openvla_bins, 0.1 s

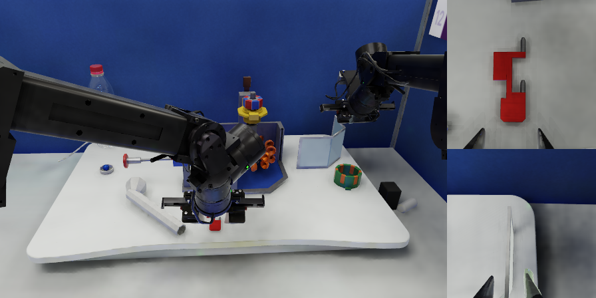R 309 -72 880, -3 29 96, 100 -1 4, 21. L -17 131 654, 0 52 85, 100 1 -1, 40. Camera 465, 0 -88 -48

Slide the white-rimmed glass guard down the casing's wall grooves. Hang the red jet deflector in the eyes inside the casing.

128 129 130 128 128 128 61 127 130 130 128 128 128 117
